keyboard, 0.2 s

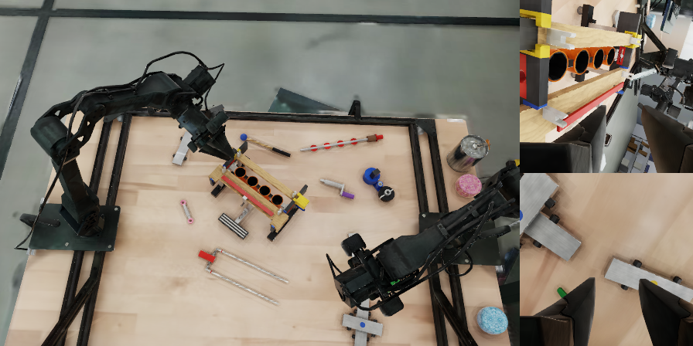R 263 969 177, -1 100 7, -48 -7 88, 28. L -62 887 456, 71 42 -57, 43 -89 -13, 24. Camera 1070, 2 91 42, 100 -2 0

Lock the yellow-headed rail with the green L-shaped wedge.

R> d37 f12 s14 i1 q14 l3 x1 L> x1
